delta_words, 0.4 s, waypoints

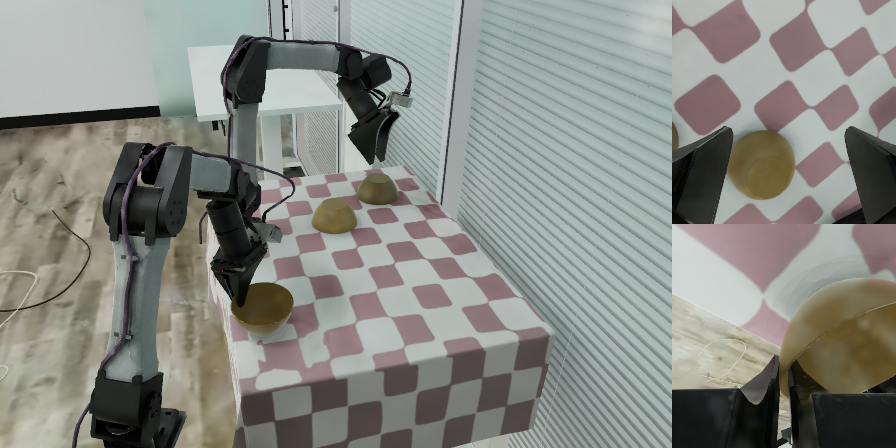R -187 673 869, 22 98 -4, 85 -21 -49, 6. L 99 529 1231, 53 72 -44, -35 -29 -89, 87. Camera 725, 0 50 86, 100 0 0

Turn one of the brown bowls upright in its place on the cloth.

R left 3 down 10 near 23 tipnear 6 cw 1 tipright 1 close 6 L right 1 near 2 tipaway 0 open 1
